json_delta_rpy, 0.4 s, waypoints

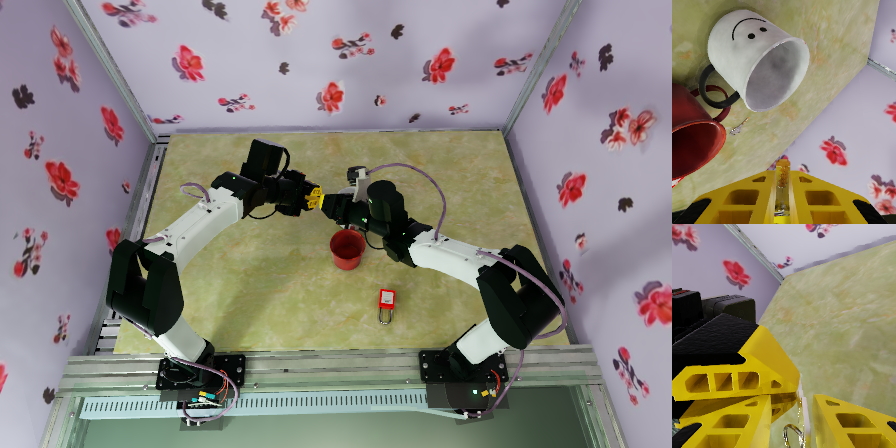R 347 5 195, 60 75 -28, 46 -61 -64, 21. L 359 31 191, 32 -70 -64, 68 -31 67, 6. Camera -162 -8 947, 51 -1 -86, -2 -100 0

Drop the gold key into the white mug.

{"right": {"position": {"x": -0.8, "y": -1.3, "z": -2.9}, "rotation": {"roll": -0.2, "pitch": 0.2, "yaw": 0.1}, "grip": 0.00}, "left": {"position": {"x": -0.1, "y": -0.1, "z": 0.2}, "rotation": {"roll": 0.1, "pitch": -0.1, "yaw": -0.1}, "grip": 0.00}}
